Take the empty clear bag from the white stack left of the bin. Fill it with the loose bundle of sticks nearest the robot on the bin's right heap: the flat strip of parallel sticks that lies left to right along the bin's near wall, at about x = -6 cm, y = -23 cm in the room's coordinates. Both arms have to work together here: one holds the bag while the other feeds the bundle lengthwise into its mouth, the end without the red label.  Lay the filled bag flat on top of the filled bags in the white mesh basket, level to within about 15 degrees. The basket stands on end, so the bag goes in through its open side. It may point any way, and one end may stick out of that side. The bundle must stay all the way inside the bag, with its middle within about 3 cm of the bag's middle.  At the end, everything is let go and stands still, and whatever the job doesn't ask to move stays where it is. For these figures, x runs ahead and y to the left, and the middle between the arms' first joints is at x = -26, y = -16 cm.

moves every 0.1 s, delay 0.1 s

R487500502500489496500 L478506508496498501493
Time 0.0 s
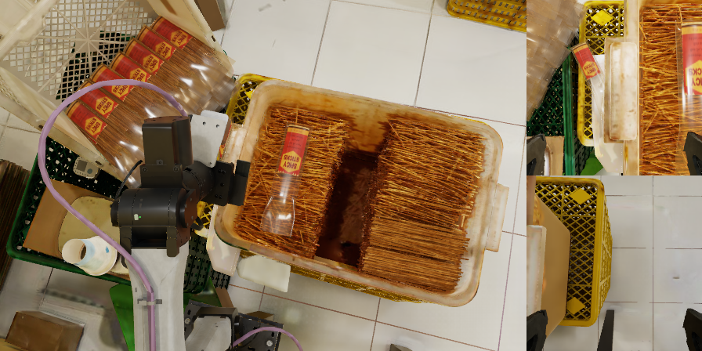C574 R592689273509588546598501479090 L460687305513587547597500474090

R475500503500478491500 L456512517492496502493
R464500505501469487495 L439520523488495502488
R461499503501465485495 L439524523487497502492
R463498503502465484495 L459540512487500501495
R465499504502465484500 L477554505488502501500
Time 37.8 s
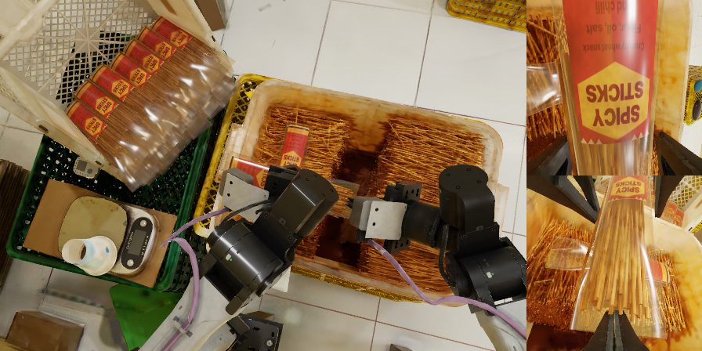C574 R513688287420547537519461590000 L490687295508579561528440575053

R532494488499503495500
R523492489500502496500
R512491491 L499499502
R503492493 L498499502
R502493496 L498499501
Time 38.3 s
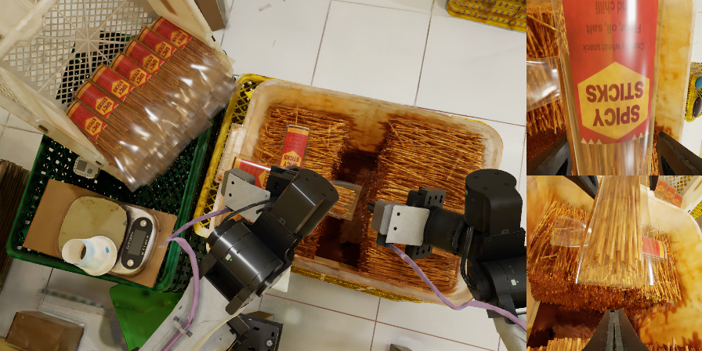C574 R521689285423551539520462590000 L490687295510579560528440575053

R501491497 L498499501
R501491498 L498499501
R501491498 L498499501
R501490498 L498499501
R501490498 L498500501
R501490498 L498500501
R501490498 L498499501
R501490498 L498500501
R501491498 L498500501
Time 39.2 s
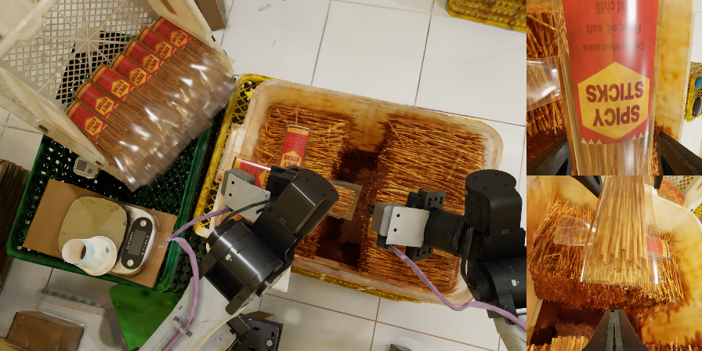C574 R521688285423551538520462590000 L490687295510579560528440575053

R501494499 L498500501
R501498499 L498499501
R500500500 L498499501
L498500501
hold
L480499510498503503490
L461499519496507504490
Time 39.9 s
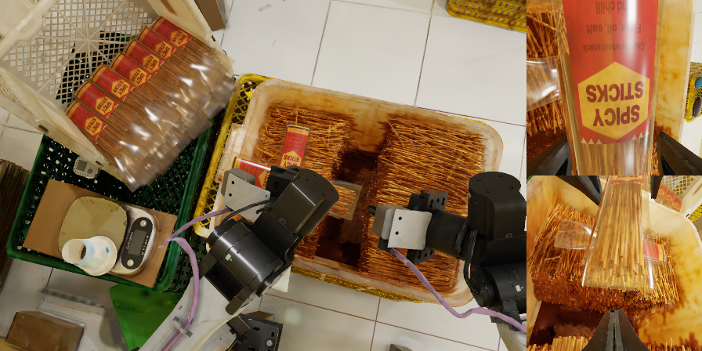C574 R521686284423551539520461590000 L490687295510579560528440575053

L446499526495510506490
L448498524494517506490
L456496523494522505490
L459497524493524505490
L459504524492524506490
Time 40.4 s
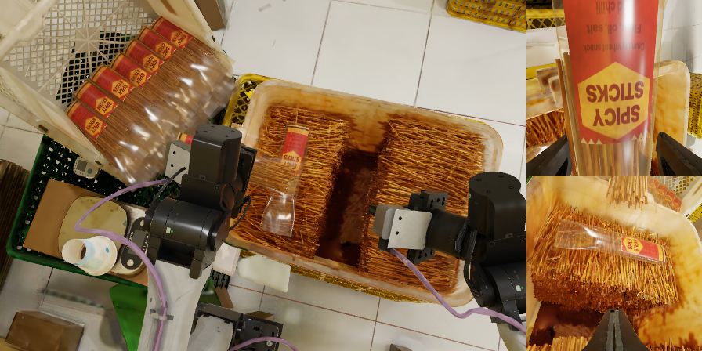C574 R521686284423551539520460590000 L463686307505583555535447577053

L458508523491524506490
L456512522492522507490
L454514524493520508490
L453518524493518509490
L451521525494516510490
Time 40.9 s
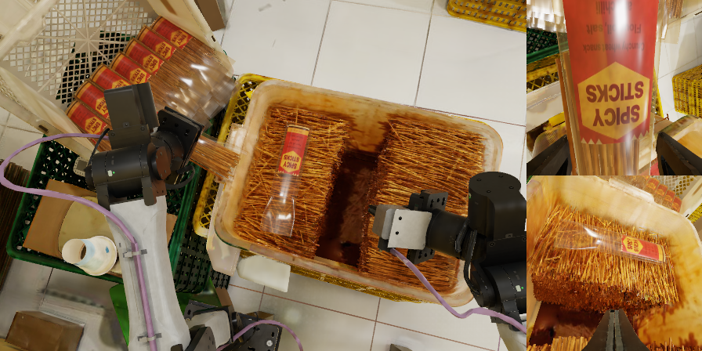C574 R521686284423551539520460590000 L443690317504589546550458576053

L449523526494514510490
L447523527495513511490
L448523531496511511490
L449525533496509510490
L454528533495507509490
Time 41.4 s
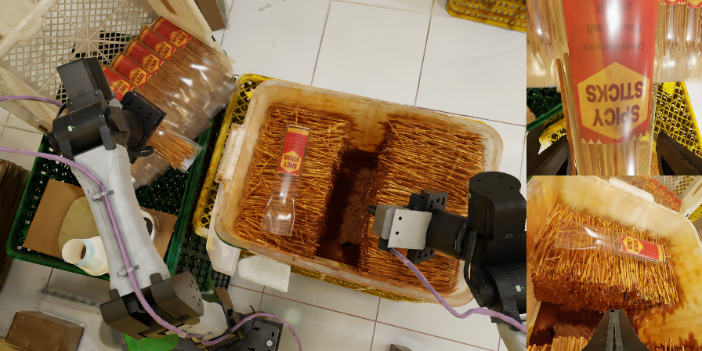C574 R521686284423551539520460590000 L422700327499593537563472572053

L457530533495505508490
L461531532495503506490
L462531530495502505490
L470525523496501504490
L478519515497500502490
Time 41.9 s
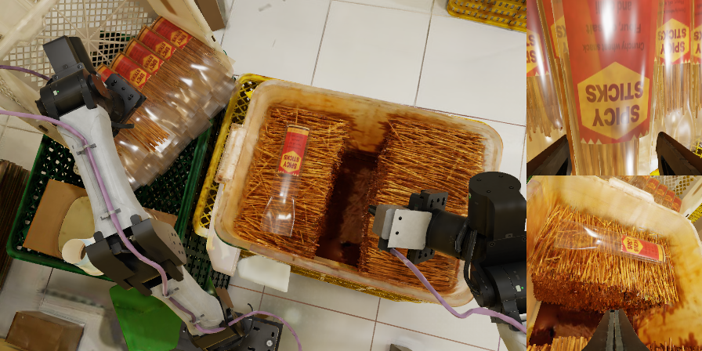C574 R521686284423551539520460590000 L407712340493595531568482571053

L485514508497500501490
L487511508
L490510504
L493510501497500499490
L495508500
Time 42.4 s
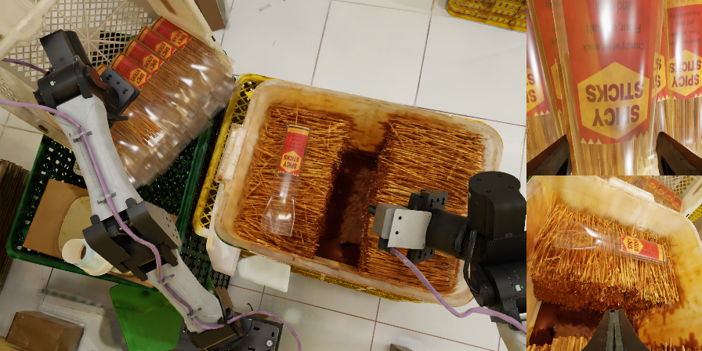C574 R521686284423551539520461590000 L403716344490595530568484572053

L496507499
L497507498
L497507498497501499490
L497507498497501499490
L497507498
L497508497497500498490
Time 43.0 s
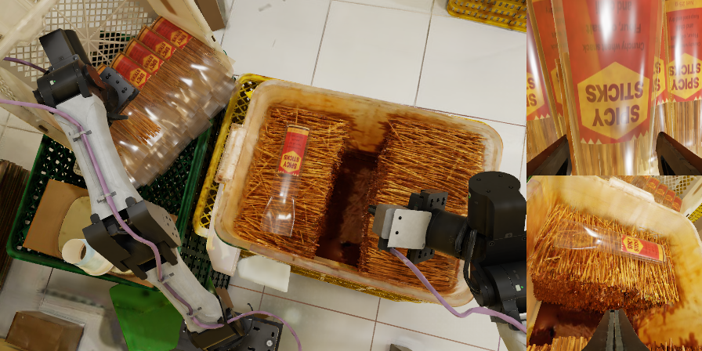C574 R521686284423551539520461590000 L402715345490595530568485571053

L497508497497500498490
L497508497
L498505498
L499504499
L499505499
L499505499
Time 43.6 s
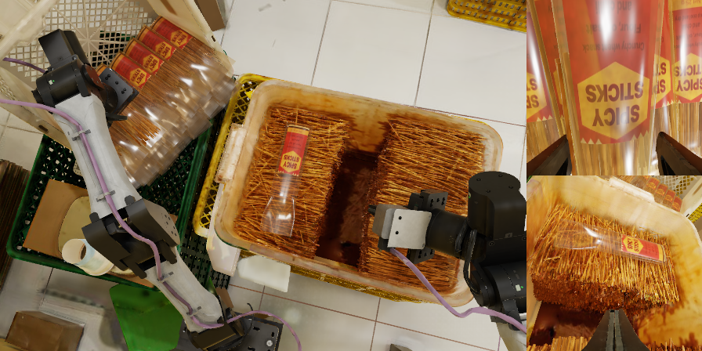C574 R521686284423551539520461590000 L402716344490595529568485572053

L499505499
L499505499
L499505499
L499505499
L499505499
L499505498
L500503498
hold
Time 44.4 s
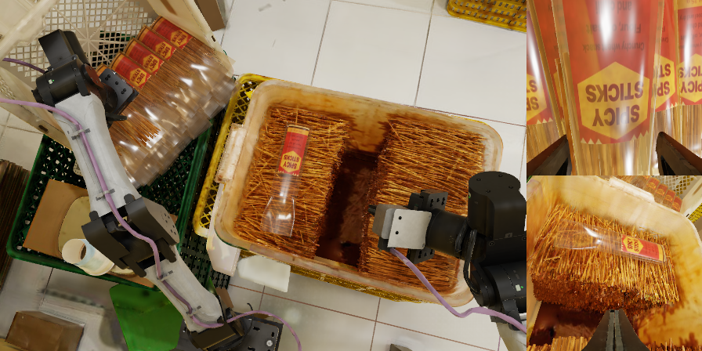C574 R521686284423551539520461590000 L402717344491596528568486572053

hold
hold
L501501499500500499524
L501501499500500499524
L500501499500500500517
hold
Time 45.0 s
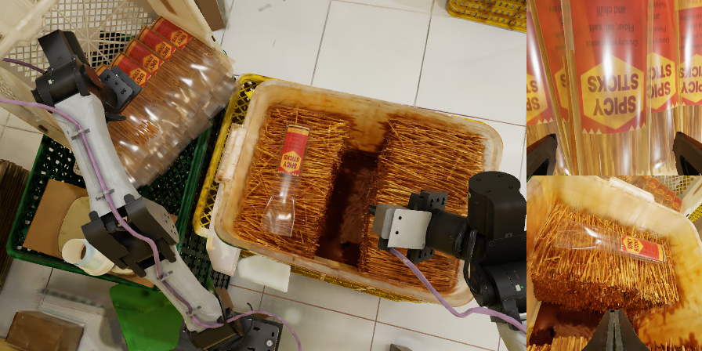C574 R521686284423551539520461590000 L401717344491596528568486572076

hold
hold
L503493497499499505500
L505484495499497511500
L507475492500496515500
L509465491502496518500
